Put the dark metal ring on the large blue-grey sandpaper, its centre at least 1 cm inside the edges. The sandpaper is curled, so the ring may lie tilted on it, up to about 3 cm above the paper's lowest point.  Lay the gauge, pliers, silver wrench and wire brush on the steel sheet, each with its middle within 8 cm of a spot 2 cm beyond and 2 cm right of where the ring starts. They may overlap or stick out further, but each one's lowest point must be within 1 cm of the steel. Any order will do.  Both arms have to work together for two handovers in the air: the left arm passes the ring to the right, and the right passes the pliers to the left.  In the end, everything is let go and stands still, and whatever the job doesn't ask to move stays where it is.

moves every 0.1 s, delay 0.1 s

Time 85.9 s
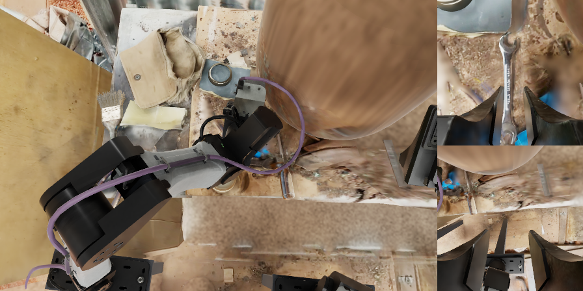C571 R579618286508579560599501485049 L519691330514563576599497484024

L489512496497501503500
L488512495497501503500
L488512495497500503500
L490511495497500503476
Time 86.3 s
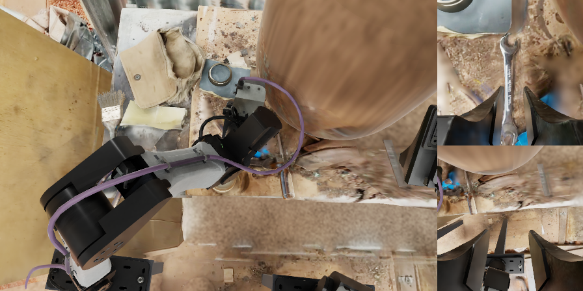C571 R579618286508579560599501485049 L519691331515562577599496484024

L490511494496500503476
L492511493496501503490
L493510492496501503492
L493511492496501503492
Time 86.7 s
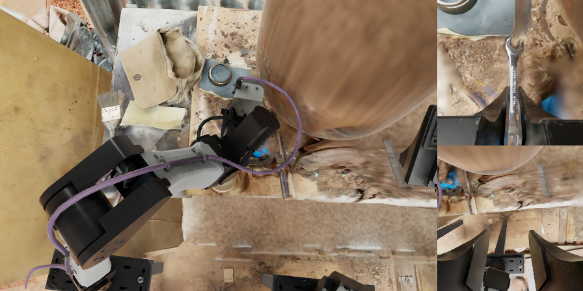C571 R579618286508579560599501485049 L518691331514562577599497484009

L493511492495501503492
L493510492495501503492
L493510492495501503492
L492501491495501503492
L491491491495501503492
L489475489495501503492
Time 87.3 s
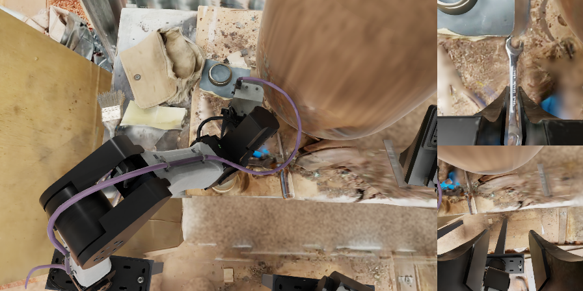C571 R579618286508579560599501485049 L518691331515562577599496484009

L488459487496501503492
L492462490497500502492
L499467496
L503476500
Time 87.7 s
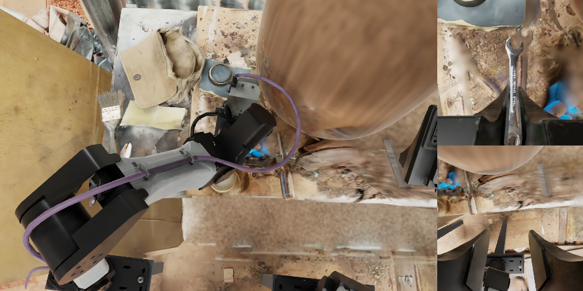C571 R579618286508579560599501485049 L513687328512567574599500484009

L506478502502500497492
L508476504503500496492
L509475505504500495492
L509476505504500495492
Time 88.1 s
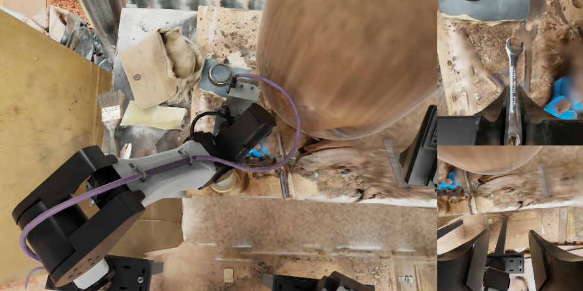C571 R579618286508579560599501485049 L512686327510568573599502484009

L508481504503500496492
L505490502
hold
L499503498
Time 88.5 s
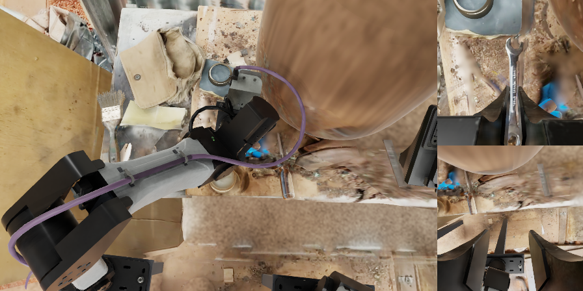C571 R579618286508579560599501485049 L514681328513565575599499484009

L499503499
L500502499
L500502500
L500502500
L500502500
L500502500
L500502500
L500502500
hold
L500502500
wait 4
L487498495499499500492
L474494490498497500492
L462491485497496500492
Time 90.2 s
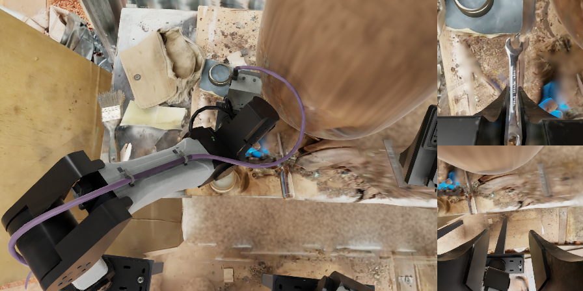C571 R579618286508579560599501485049 L513681328512566574599499484009

L454486482497495499492
L453486482497494499492
L465493484496496500492
L465499483495496501492
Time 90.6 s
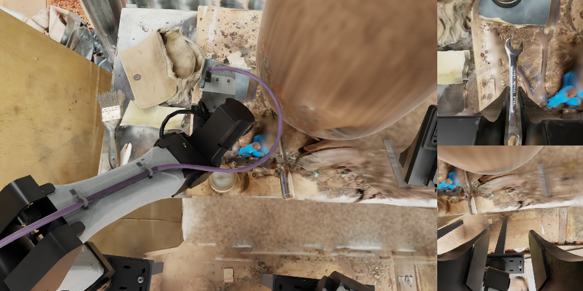C571 R579618286508579560599501485049 L501676324509566575599497490009

L461502481494496502492
L453501477493495502492
L464500481495497501492
L465501481495497501492
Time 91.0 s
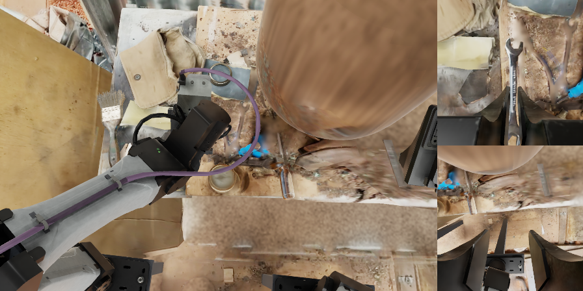C571 R579618286508579560599501485049 L489673320505568574600497497009

L462506479494497501492
L453508476493496502492
L464507480494498502492
L466509480494499502492
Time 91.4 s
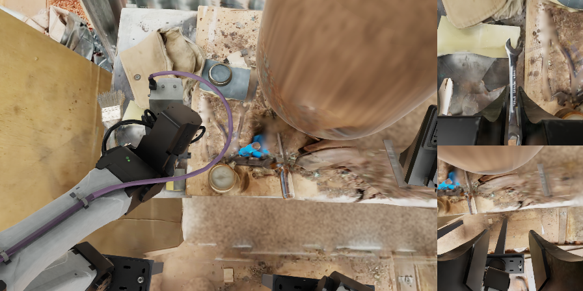C571 R579618286508579560599501485049 L477673316501569572600495504009

L465514479494500502492
L456517476493499503492
L467513480494500503492
L471517482494501502492
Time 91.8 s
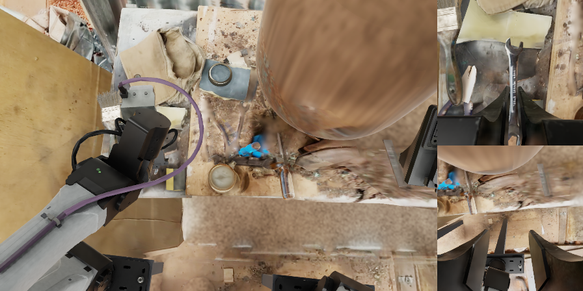C571 R579618286508579560599501485049 L466675312496571570599495510009

L473523482494502502492
L472526482495501502492
L483524489497503501492
L495521497499505500492
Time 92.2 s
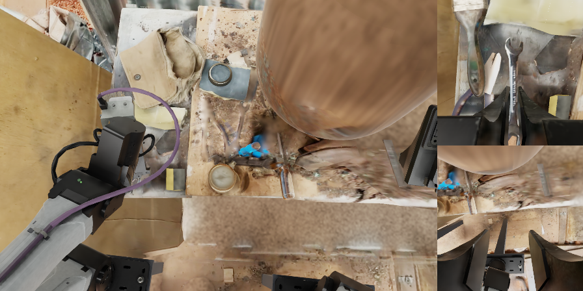C571 R579618286508579560599501485049 L458681307493575565599497513009

L500518502501505500492
L502514503502505500492
L502512504502504500492
L501511504502503499492
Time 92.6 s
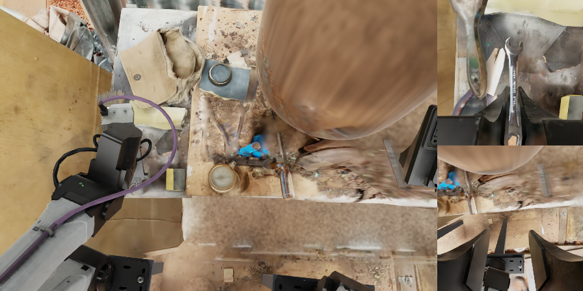C571 R579618286508579560599501485049 L457686306494576565599498512009

L501512504502503500492
L500513502501503500492
L501512502501503500492
L501512502501503500492
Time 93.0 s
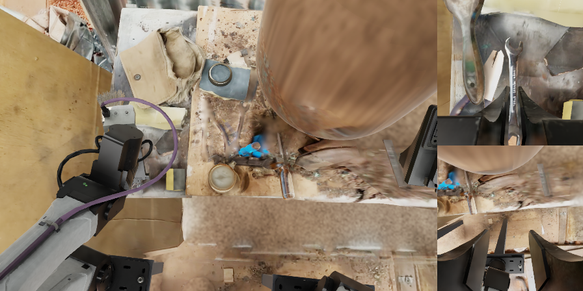C571 R579618286508579560599501485049 L457689307494576565599498512009

L500509502501503500492
L500508500501503500492
L499507498
L499507497499503501492
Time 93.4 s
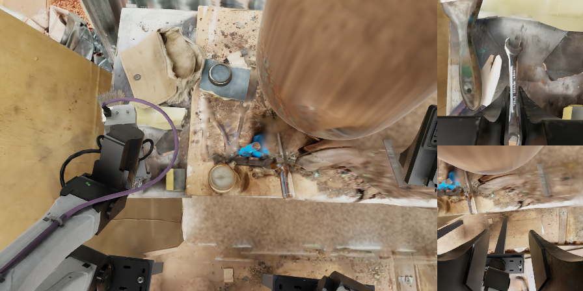C571 R579618286508579560599501485049 L457690308495575566599497512009

L499507496499503501492
L499507496499503501492
L499506496
L499505496
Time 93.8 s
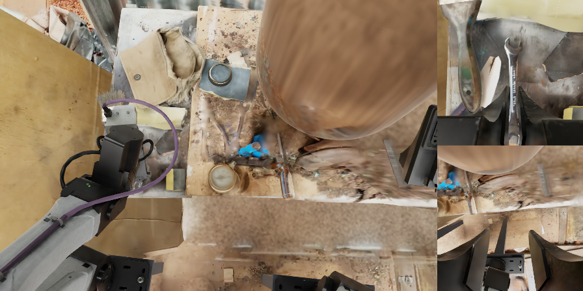C571 R579618286508579560599501485049 L457690309496574567599497510009

L499505495
L499505495
L499505495
L499504495
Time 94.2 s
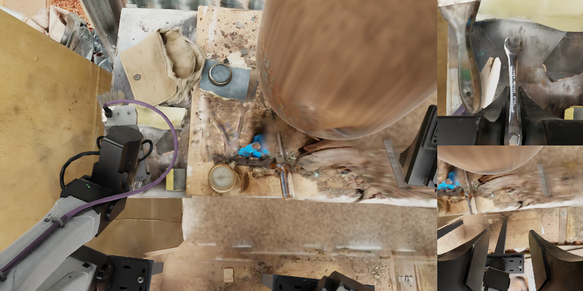C571 R579618286508579560599501485049 L457690309496573568600497509009

L498504495
L498504495
L498503496
L498503496
L498503496
L499503496
L499503496
L499502497
L499502497
L499502497
L499502497
L499502497
L499502497
L499502497
L500500498
L500497500500500500492
L501495502501500500514
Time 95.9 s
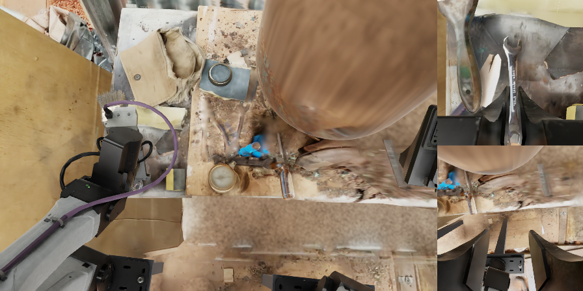C571 R579618286508579560599501485049 L457691308496575566600497509009

L501495503502500499511
L502493506503500499509
L505488513507500498500
L505488513507500498500
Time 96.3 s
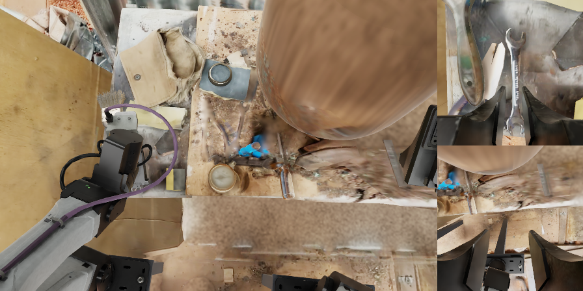C571 R579618286508579560599501485049 L456693305495578562600500509020

L505488513507500498500
L504478513507500498500
L504468513507500498500
L510452512505502498500
L516440512504504498500
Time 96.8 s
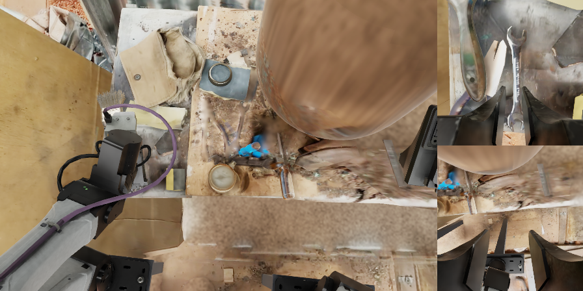C571 R579618286508579560599501485049 L456690304495578562600499509020

L528451505500509500500
L538471495495514501500
L534488490492513502500
L535493490491512503500
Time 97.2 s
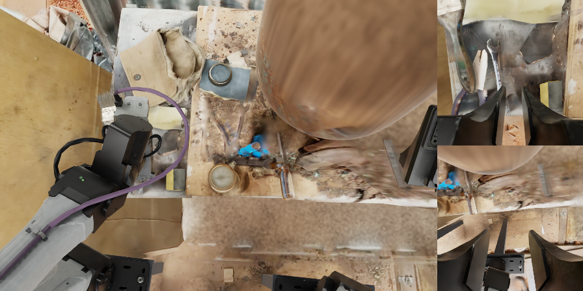C571 R579618286508579560599501485049 L465678305502579561600500496020

L540490493493512501500
L539488497495511499500
L541488497495511499540
L543488496494512499540
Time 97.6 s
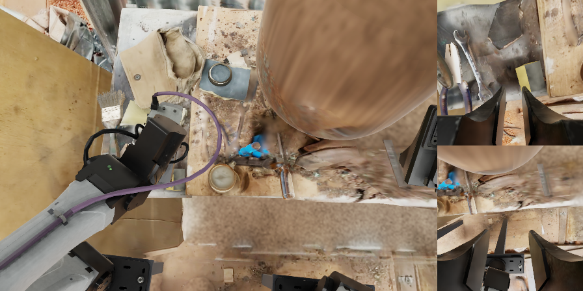C571 R579618286508579560599501485049 L475679300507586551598504480028

L542489496495511499540
L543489496494511498524
L541490495494511499517
L541490495494511499505
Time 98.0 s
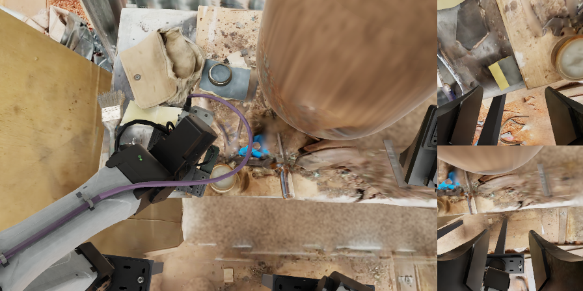C571 R579618286508579560599501485049 L486678297511590542594505466079

L531491497496508498500
L526492498497506498500
L523492499497506498500
L525492499497507498500
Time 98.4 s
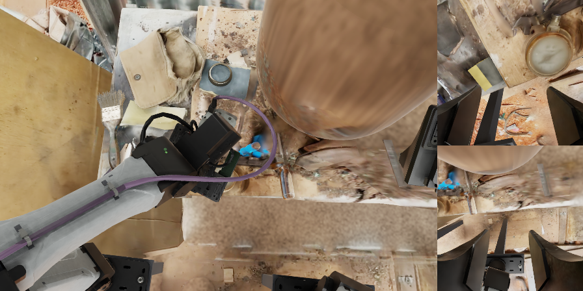C571 R579618286508579560599501485049 L494677295514593535590503457082

L525492500498507498500
L522492501499506498500
L520493501499505498500
L519493501499505499500
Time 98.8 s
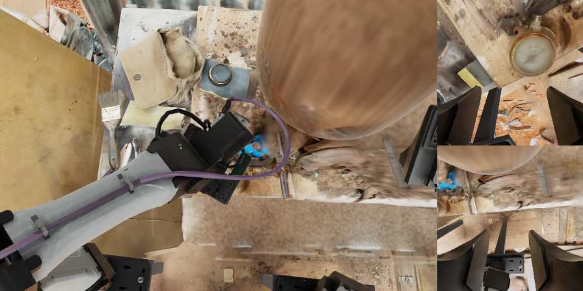C571 R579618286508579560599501485049 L499677293515594530588501452082

L519493501500505499500
L519493501500506498500
L516493502500504498500
L513493503501503498500
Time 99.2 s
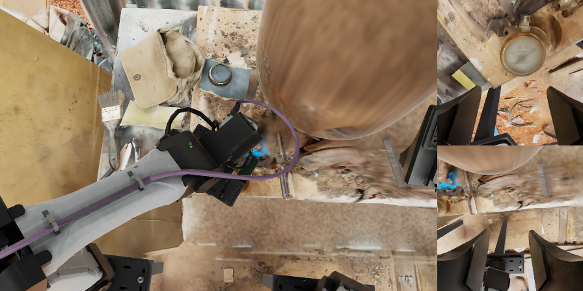C571 R579618286508579560599501485049 L502677292516595528586500449082

L512493504501502498500
L511494504502502498500
L511494505502502498500
L511494505502502498500
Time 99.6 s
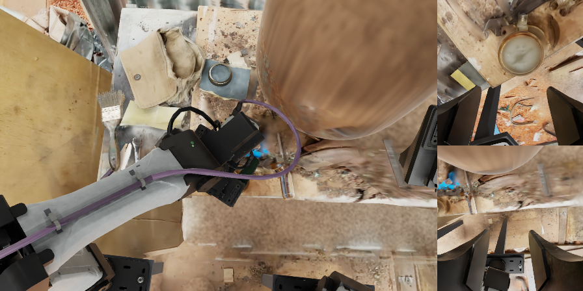C571 R579618286508579560599501485049 L502677292516595527586500448082

L510494505502501498500
L506497503
L503499502
hold
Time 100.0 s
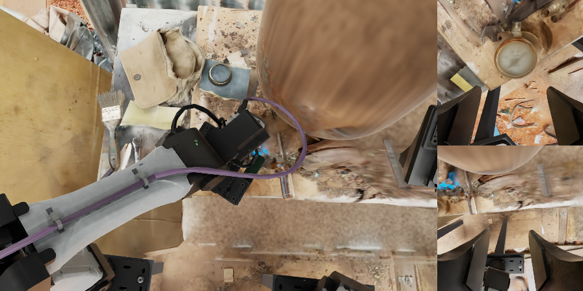C571 R579618286508579560599501485049 L504675293518594528585500447082

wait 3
L503509504500501500500
L506518508500502500500
L508529510
L510535511501503498500
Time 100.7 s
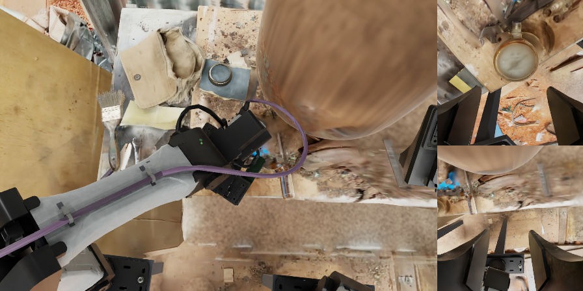C571 R579618286508579560599501485049 L505679294516595527584501446082

L507532508502502497500
L504527505501502497500
L503518504501501497500
L502514504501500497500
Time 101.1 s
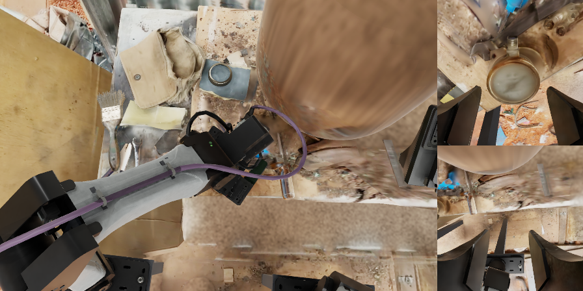C571 R579618286508579560599501485049 L507687295517595526583501444082

L500511502
L497510501
L497508500
L496508500
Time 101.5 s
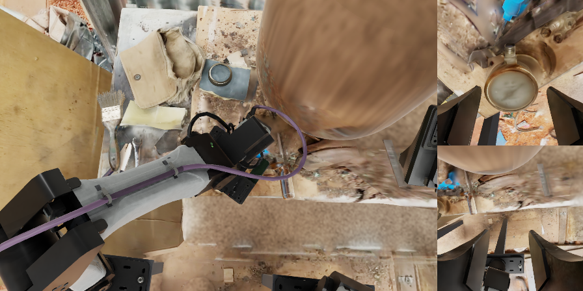C571 R579618286508579560599501485049 L508688296518594527583501444082

L496508500
L496508499
L496507500
L498504501
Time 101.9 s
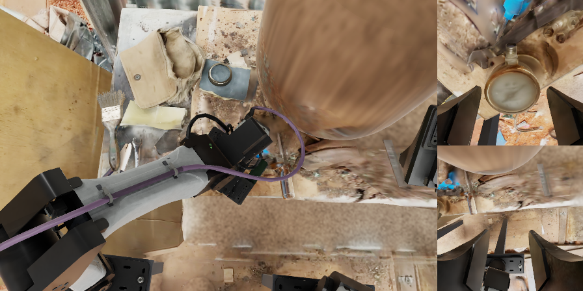C571 R579618286508579560599501485049 L507689296518595527583501444082

L500501501501500499460
L500500500501500499460
L500500500500500500460
L500500499500500500460
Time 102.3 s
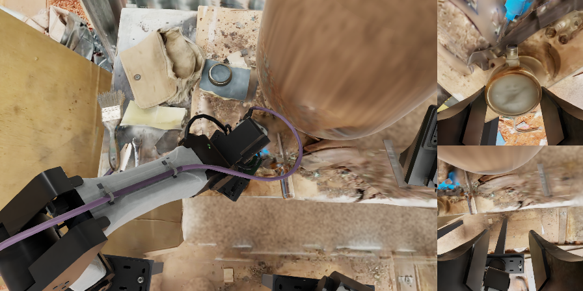C571 R579618286508579560599501485049 L507690296519594527583500444062

L500499499500500500460
L500500499500500500460
L499490499
L498480498
L495464497
L493448496
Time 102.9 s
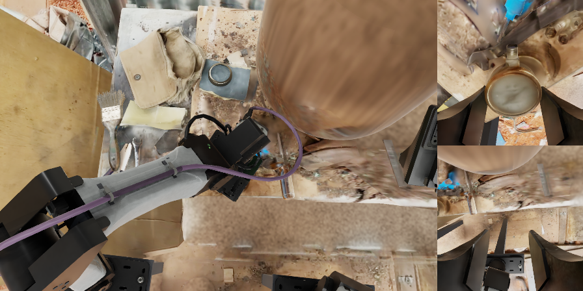C571 R579618286508579560599501485049 L507690296518595527583500444062

L496451498
L499462501502500498490
L498478500
L496485499
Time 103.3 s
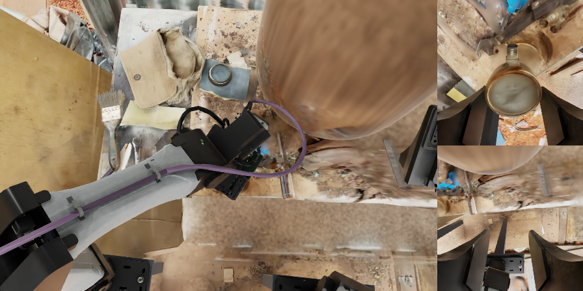C571 R579618286508579560599501485049 L506681295519594527583500444062

L499485500
L501484502
L502485503
L502488503
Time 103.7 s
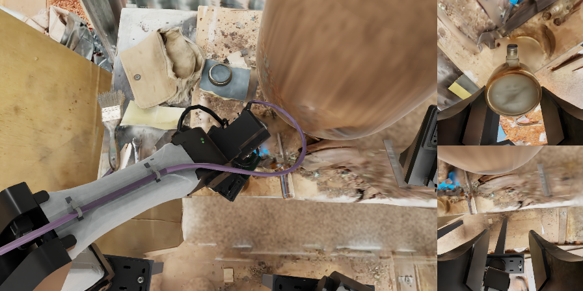C571 R579618286508579560599501485049 L505680294517595526583500444062

L500492502
L499497501
hold
hold
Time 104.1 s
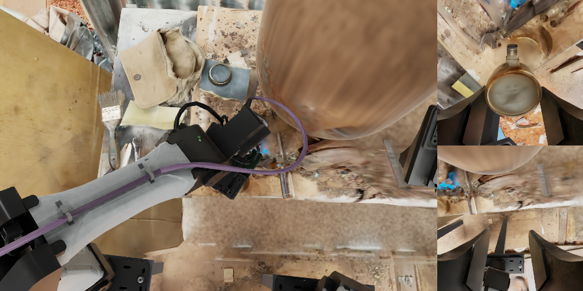C571 R579618286508579560599501485049 L505677295518595527583500444062

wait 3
L495500503501495499490
L488500505501490499490
L477500507502482499490
L468503507502476500490
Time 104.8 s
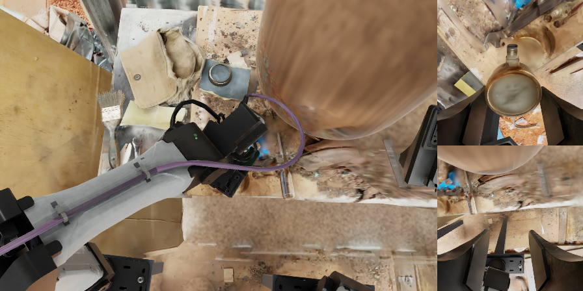C571 R579618286508579560599501485049 L504676296519594528585499447062

L461508506501471502490
L459510506501469503490
L458511506501468503490
L457510505501468503490
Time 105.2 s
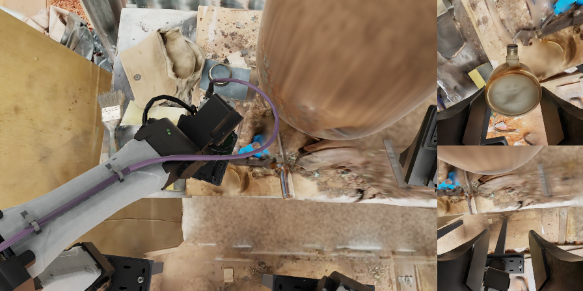C571 R579618286508579560599501485049 L494675300513593534595498469062

L456510505501468503490
L457510504501469503490
L457510503500469503490
L457510503500469503490
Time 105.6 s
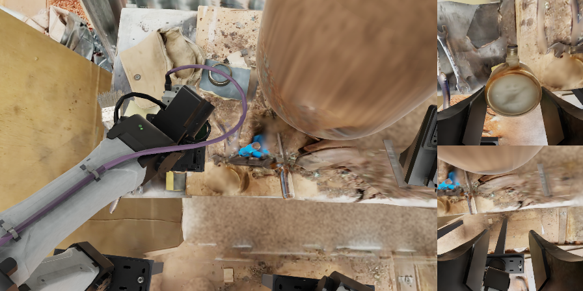C571 R579618286508579560599501485049 L482674303503592539600498498062

L457510503500468503490
L456510502500468503490
L457516502500469503490
L459521501500471503490
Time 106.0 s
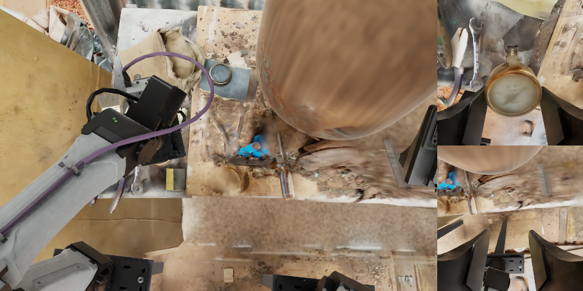C571 R579618286508579560599501485049 L469675306491592539595496531062

L470520499499479504490
L481523500500486503490
L490525502501491503490
L491530501501493503490
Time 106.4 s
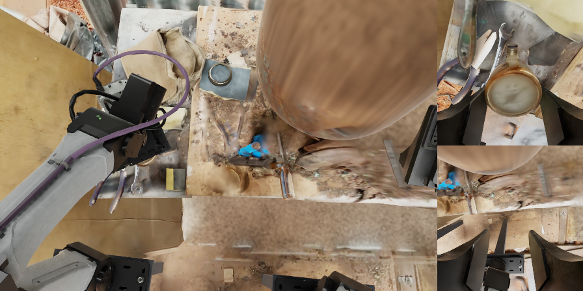C571 R579618286508579560599501485049 L463678306485592536590497544062

L492527501500494503490
L493525503500494503490
L494522504501495502490
L494523502501495503490
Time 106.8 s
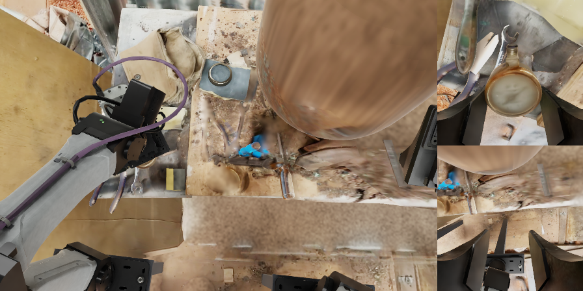C571 R579618286508579560599501485049 L462682306484592536589497546062

L493524500500496503490
L493523500500496503490
L493523500500496503490
L494521500499496503490
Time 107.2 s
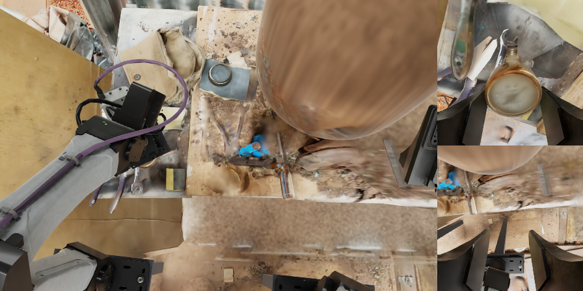C571 R579618286508579560599501485049 L462685307484592537588497547062

L494518499499497503490
L494516498499497503490
L494514498500497503490
L494514497499497503490
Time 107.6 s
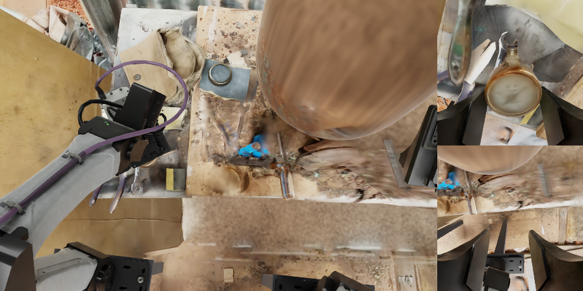C571 R579618286508579560599501485049 L462686308484591537588496547062

L493514496499497503490
L494512497499497503490
L496507499500497502490
L498502501
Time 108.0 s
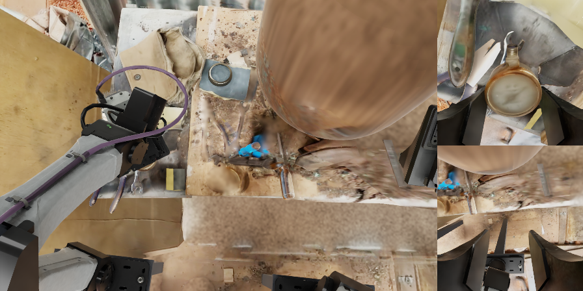C571 R579618286508579560599501485049 L460689306481592536587499548062

hold
hold
hold
hold
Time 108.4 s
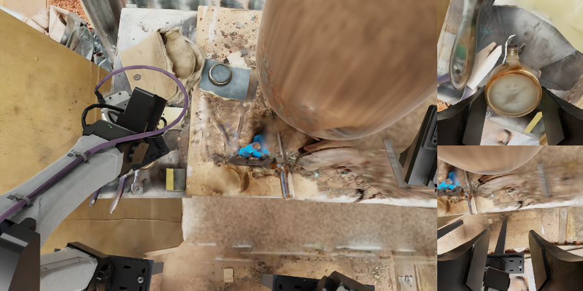C571 R579618286508579560599501485049 L460690307480591536586499550062

hold
L500500499499501500514
L500500499499501500511
L500500499499501500510
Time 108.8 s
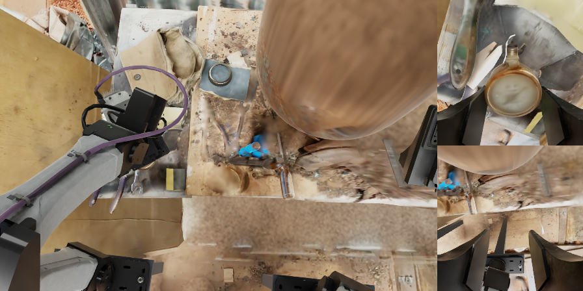C571 R579618286508579560599501485049 L460690307480591536586499550067

hold
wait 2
L500491499
L500482499
L500466500
